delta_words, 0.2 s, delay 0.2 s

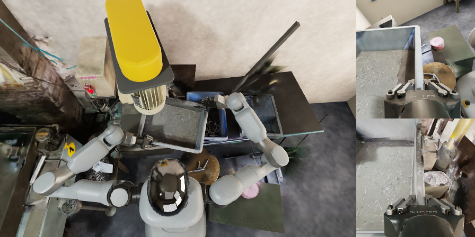R 107 1049 659, -71 62 32, 19 -27 94, 21. L -128 1096 404, 73 67 11, -18 35 -92, 20. Camera 1233, 0 88 47, 100 0 0

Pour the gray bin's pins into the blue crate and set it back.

R left 119 down 46 away 26 tipnear 11 ccw 9 tipright 4 close 21 L left 73 down 6 near 12 tipnear 10 ccw 9 tipright 4 close 20
